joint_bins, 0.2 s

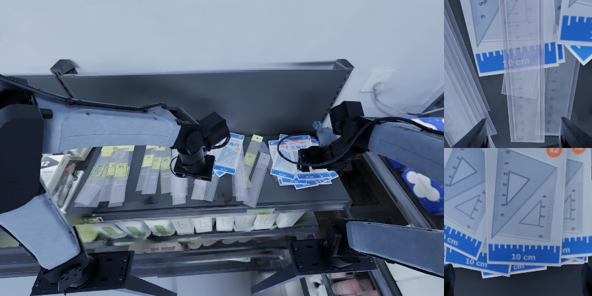R joints -6 67 39 -43 -1 -5, 237 -329 82, 32 0 -95, -1 -100 0, 94. L joints -53 104 71 -49 -7 -40, 229 38 64, 18 -4 -98, -22 -97 0, 54. Camera -89 -1 573, 64 -6 -77, -6 -100 3

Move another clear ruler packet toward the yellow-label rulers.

128 128 128 128 128 128 245 128 128 128 128 128 128 141
